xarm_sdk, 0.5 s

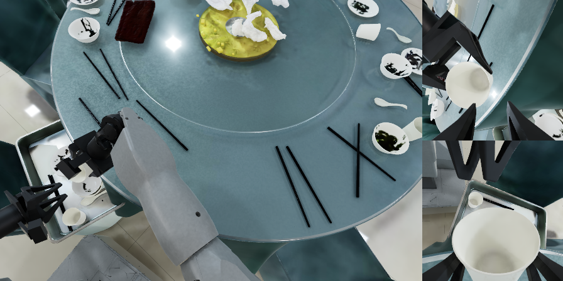R 409 161 91, -57 40 -72, 17 91 37, 60. L 324 151 107, 88 -12 -46, -46 -39 -80, 34. Camera 421 -213 737, 36 19 -91, 57 -82 5
right.set_servo_cartesian([408.9, 160.8, 91.2, 152.5, -36.0, -173.3])
right.set_gripper_position(569)
left.set_servo_cartesian([323.8, 150.9, 106.7, -119.8, -23.5, -85.0])
left.set_gripper_position(318)

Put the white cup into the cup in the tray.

right.set_servo_cartesian([408.5, 160.4, 91.2, 152.1, -35.9, -172.9])
right.set_gripper_position(182)
left.set_servo_cartesian([340.3, 145.2, 104.3, -122.6, -25.1, -83.3])
